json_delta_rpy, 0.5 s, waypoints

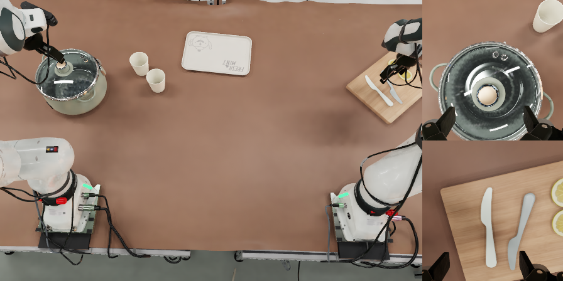R 477 -689 124, -2 -2 -100, 48 -88 0, 89. L 428 591 253, 22 -11 -97, -45 -89 0, 89. Camera -297 24 1180, 41 0 -91, 3 -100 2

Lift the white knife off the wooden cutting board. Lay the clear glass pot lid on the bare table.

{"right": {"position": {"x": 1.1, "y": -5.0, "z": -9.3}, "rotation": {"roll": 0.7, "pitch": -0.9, "yaw": 1.8}}, "left": {"position": {"x": 0.0, "y": 0.2, "z": 0.0}, "rotation": {"roll": -0.1, "pitch": -0.1, "yaw": 0.0}}}
